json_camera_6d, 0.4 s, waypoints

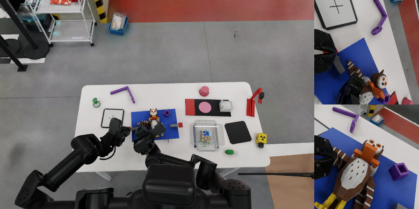R -80 125 1257, -5 -27 96, 54 80 26, 0. L -172 141 1218, 31 -23 92, 90 37 -21, 0. Camera 1280, 1 -45 -89
{"right": {"position": [-0.080, 0.125, 1.257], "rotation": [0.838, -0.536, -0.104, 0.543, 0.799, 0.257], "gripper": 0.000}, "left": {"position": [-0.172, 0.141, 1.218], "rotation": [0.297, -0.897, -0.326, 0.904, 0.374, -0.206], "gripper": 0.000}}

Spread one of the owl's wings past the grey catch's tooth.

{"right": {"position": [-0.076, 0.141, 1.239], "rotation": [0.835, -0.540, -0.106, 0.548, 0.796, 0.259], "gripper": 0.000}, "left": {"position": [-0.173, 0.134, 1.215], "rotation": [0.297, -0.892, -0.341, 0.906, 0.376, -0.195], "gripper": 0.000}}
